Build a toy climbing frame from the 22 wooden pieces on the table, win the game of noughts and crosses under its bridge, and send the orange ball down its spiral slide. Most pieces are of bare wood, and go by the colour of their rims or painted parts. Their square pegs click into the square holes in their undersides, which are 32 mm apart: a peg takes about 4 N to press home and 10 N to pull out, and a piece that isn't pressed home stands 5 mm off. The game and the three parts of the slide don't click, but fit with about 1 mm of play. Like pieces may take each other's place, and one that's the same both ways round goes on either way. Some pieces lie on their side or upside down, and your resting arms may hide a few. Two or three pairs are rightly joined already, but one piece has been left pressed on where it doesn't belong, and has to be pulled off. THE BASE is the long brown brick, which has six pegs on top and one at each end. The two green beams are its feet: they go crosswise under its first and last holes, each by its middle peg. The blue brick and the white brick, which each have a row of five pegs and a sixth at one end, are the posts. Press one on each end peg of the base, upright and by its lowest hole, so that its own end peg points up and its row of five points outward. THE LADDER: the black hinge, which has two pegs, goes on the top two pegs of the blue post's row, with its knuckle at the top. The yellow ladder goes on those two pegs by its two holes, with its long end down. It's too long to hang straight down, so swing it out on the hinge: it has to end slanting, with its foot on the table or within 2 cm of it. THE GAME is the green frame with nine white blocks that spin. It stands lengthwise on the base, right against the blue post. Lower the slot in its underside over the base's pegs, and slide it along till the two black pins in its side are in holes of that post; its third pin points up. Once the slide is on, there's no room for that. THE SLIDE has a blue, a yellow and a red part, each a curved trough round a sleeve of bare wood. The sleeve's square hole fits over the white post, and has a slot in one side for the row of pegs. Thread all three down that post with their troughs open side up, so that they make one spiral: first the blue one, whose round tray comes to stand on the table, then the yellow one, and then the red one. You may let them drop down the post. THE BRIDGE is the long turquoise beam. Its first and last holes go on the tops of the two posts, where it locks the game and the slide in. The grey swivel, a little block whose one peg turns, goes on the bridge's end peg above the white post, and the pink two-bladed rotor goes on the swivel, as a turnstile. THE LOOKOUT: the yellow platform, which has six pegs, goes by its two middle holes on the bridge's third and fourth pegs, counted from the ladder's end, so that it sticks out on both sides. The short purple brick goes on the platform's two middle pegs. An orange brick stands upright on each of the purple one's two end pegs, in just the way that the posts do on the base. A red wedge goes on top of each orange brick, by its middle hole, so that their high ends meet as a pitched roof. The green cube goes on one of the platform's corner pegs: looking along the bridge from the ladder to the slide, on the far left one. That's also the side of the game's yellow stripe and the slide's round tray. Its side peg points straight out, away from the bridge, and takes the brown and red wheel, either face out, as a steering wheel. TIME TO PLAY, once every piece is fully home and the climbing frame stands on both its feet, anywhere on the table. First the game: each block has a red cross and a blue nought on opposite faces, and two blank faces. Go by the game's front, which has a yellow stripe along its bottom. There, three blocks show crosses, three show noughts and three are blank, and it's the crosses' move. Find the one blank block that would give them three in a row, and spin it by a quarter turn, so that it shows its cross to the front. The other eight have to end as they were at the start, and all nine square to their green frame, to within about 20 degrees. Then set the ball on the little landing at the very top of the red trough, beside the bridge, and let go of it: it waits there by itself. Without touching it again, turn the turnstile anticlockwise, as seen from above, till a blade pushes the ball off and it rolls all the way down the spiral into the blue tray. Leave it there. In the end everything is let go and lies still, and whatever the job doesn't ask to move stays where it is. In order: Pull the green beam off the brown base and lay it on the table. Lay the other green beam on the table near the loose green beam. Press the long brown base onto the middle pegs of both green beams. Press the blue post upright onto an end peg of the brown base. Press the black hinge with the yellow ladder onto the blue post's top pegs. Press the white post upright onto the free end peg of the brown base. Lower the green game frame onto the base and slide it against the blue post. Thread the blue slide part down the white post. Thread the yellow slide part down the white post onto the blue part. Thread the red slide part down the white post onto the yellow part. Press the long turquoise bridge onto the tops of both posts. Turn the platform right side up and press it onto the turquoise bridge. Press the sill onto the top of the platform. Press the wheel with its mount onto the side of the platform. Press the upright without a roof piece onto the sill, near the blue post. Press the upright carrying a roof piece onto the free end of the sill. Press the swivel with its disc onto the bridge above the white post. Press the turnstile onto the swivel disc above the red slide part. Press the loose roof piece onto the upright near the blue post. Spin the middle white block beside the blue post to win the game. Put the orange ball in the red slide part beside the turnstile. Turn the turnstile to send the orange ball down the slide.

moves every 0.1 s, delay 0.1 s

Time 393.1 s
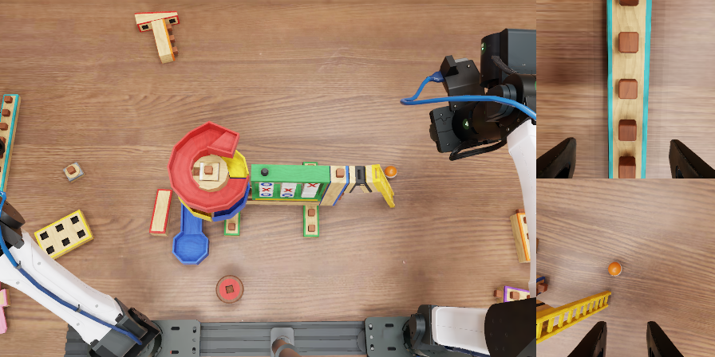C572 R571671324495596527598499520025 L358714333501597525600499503056

R538511479499524500500
R525510484498517501500
R522509485499515501500
R520509486499515501500
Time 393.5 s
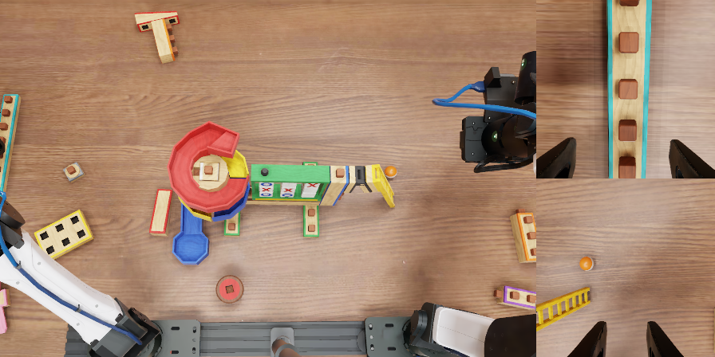C572 R582672320502596528600499497025 L358714333501597525600499503056

R521508484499515500500
R513507488499510500500
R511507489498509500500
R511508489498508501500
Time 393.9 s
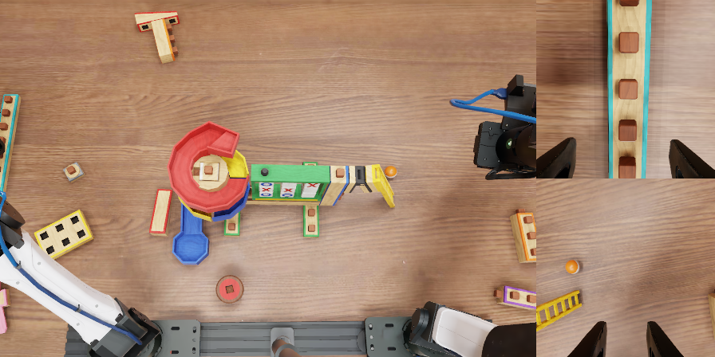C572 R588672317505595530599500484025 L358714333501597525600499503056

R511509489498508500500
R509508489498507500500
R508508490499507500500
R509508490499507500500
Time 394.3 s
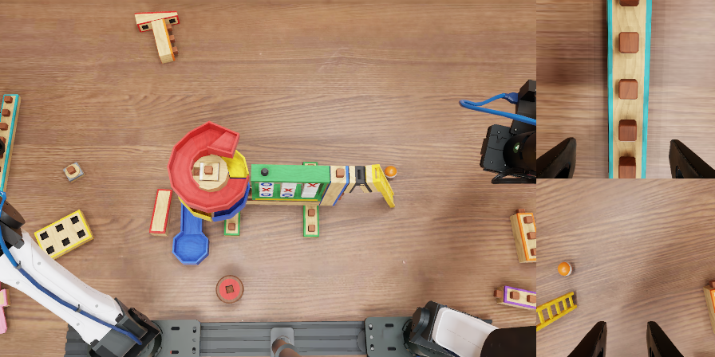C572 R591672315507595530597500477025 L358714333501597525600499503056

R509508490498507500500
R507508491498506501500
R504508493498504501500
R502508494498502500500
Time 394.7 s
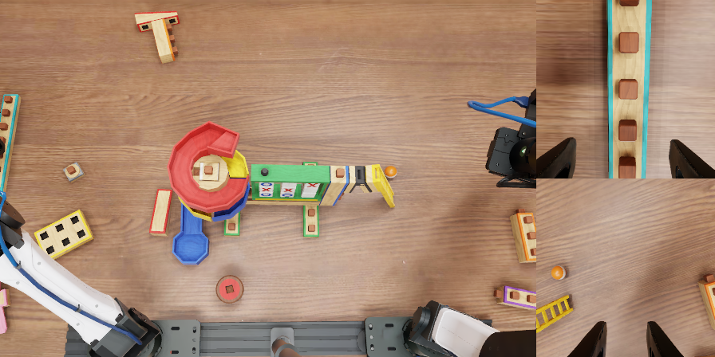C572 R594672313509595530596500471025 L358714333501597525600499503056

R500508495
R500508495
R500508495497501501500
R501506496
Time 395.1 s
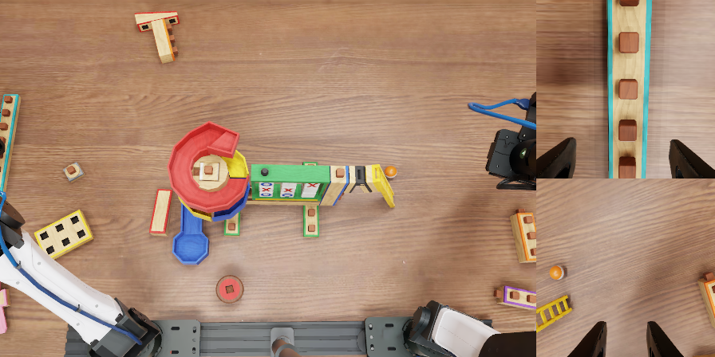C572 R594673313509595530595500470025 L358714333501597525600499503056

R501504497
R500503498
R500502499
R500502499
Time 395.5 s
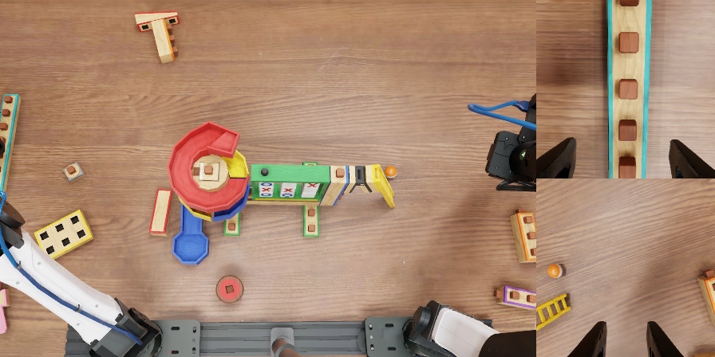C572 R594674312509595529595500469025 L358714333501597525600499503056

R500502499
R500502499
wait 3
L501509505
L502516508
L504518506
L506518504
L505517503
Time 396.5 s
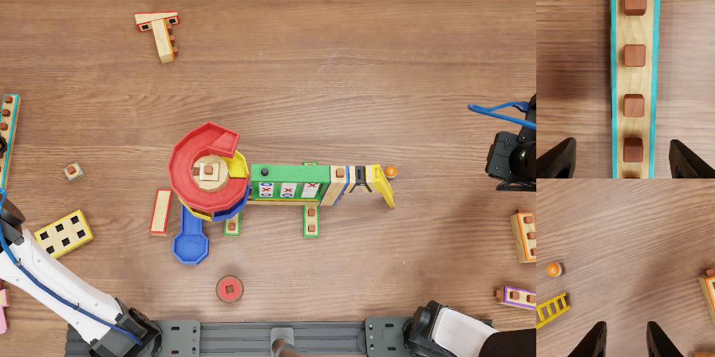C572 R594674312509596528595500469025 L357717336499596527600500502056

L505518501
L506516498498499498500
L507514498498499498500
L507513498498499498500
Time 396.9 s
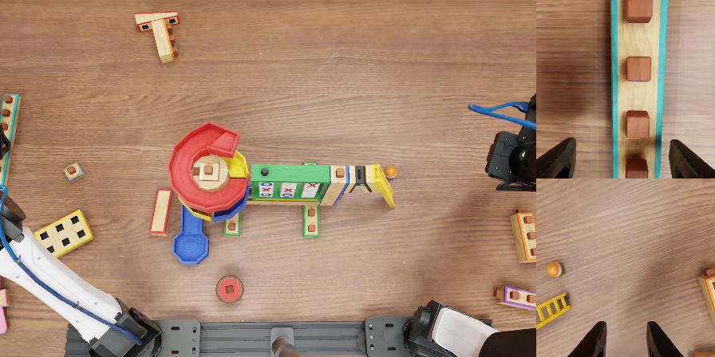C572 R594674312509596528595500469025 L356720337499596528600501502056

L508515498498499497500
L508518497497499497500
L509518497497499497500
L509515497497499497500
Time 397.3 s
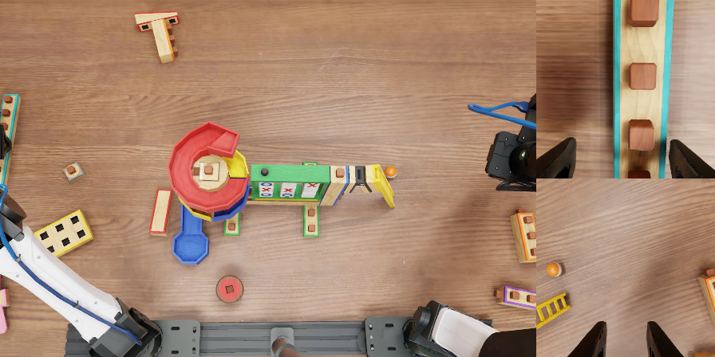C572 R594674312509596528595500469025 L356722338498596528600501503056

L509512496497500497500
L508509496498500498500
L507508496
L507508495498499498500
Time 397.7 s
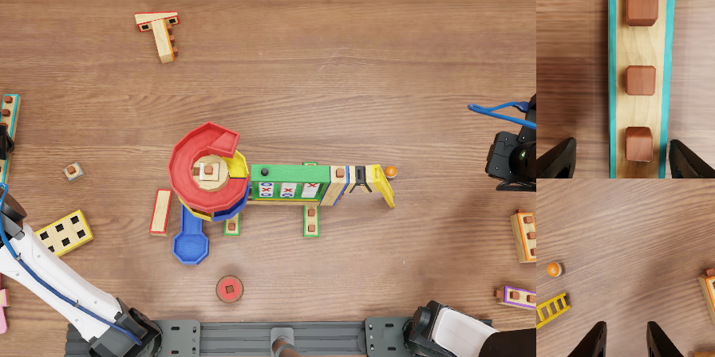C572 R594674312509596528595500469025 L356724338499596528600501503056

L508507495498499498500
L506504497
L503501499
L503501499
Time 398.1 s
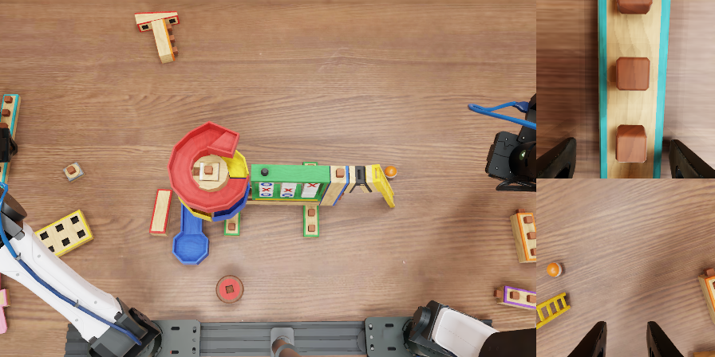C572 R594674312509596528595500469025 L357726337500596527600499503056

L503501499499500499460
L503501499499500499460
L502501498499500500466
L501501498499500500470
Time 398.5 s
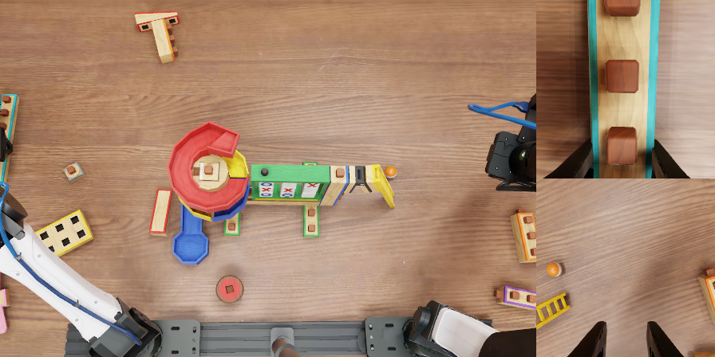C572 R594674312509596528595500469025 L358725338500596527600499503031

L501501498499500500470
L501501498499500500470
L501501498
L501501498
L501501498
L501501498
L501501498
L501501498
L501501498
L501501498
R485496501503502500500 L500487501501500501490
R471493502506504500500 L498473504502501502490
R460488503510506499500 L495459507504501504490
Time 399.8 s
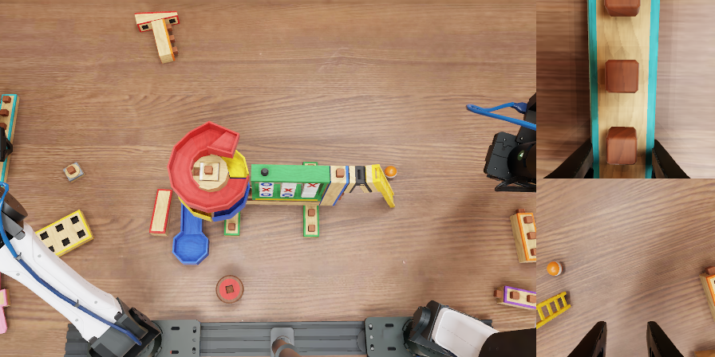C572 R592675312508596527595501469025 L358725338500596526600499504031

R470484504511508499500 L492457509505501505490
R472484501512511501500 L498452518506504507490
R469485498513513503500 L507445525507507508490
R461484496515513504500 L514440530508509508490
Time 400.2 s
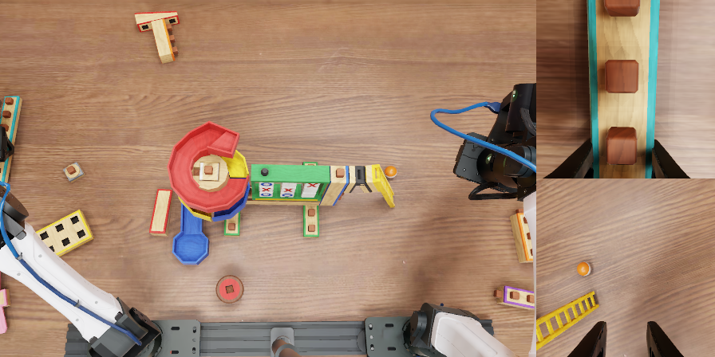C572 R580672312509593535594503467025 L361723337502597522600497503031

R464482495516514506500 L519438533509511508490
R468484494516515508500 L520440531509511508490
R471486493515515509500 L521443529509512508490
R482489495512512507500 L512452522509509507490
